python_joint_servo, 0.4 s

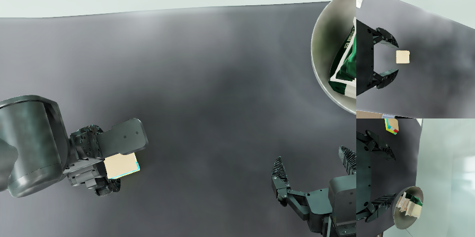R joints 59 -13 -4 -144 -9 25 -2, 268 -235 210, 81 9 -58, 13 -99 2, 105. L joints -49 52 -79 -128 52 75 0, 276 136 136, 6 -20 -98, -96 -27 0, 76. Camera 153 6 1215, 18 -1 -98, -5 -100 0
right.servo_j([1.032, -0.230, -0.063, -2.518, -0.160, 0.437, -0.031])
right.gripper.move(0.105)
left.servo_j([-0.860, 0.913, -1.373, -2.239, 0.911, 1.310, 0.000])
left.gripper.move(0.076)

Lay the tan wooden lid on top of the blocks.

finish()
